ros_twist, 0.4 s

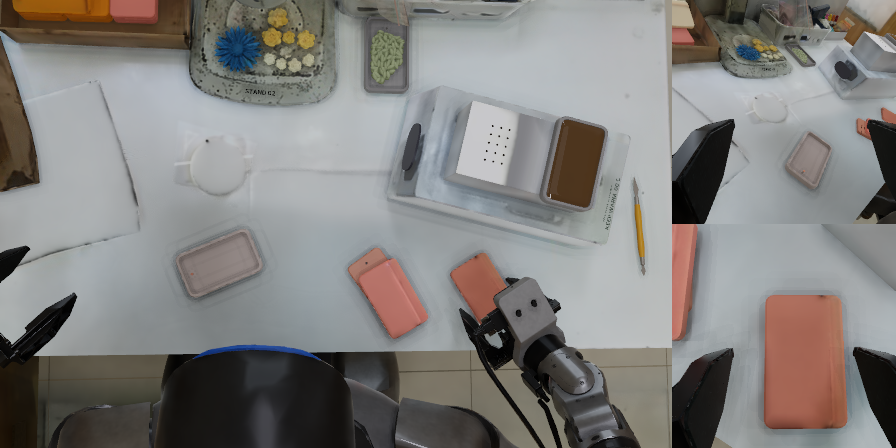R 106 -264 40, 53 34 -78, 53 -85 -1, 68. L 138 228 187, 68 -69 -25, -58 -71 40, 75. Camera 150 -4 888, 6 -8 -99, 0 -100 8

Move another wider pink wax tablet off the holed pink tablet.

right_twist: {linear: {x: -0.013, y: 0.199, z: 0.036}, angular: {x: 0.08, y: -0.11, z: -0.06}}
right_gripper: {position: 0.069}
left_twist: {linear: {x: 0.000, y: 0.000, z: 0.000}, angular: {x: 0.00, y: 0.00, z: 0.00}}
left_gripper: {position: 0.076}
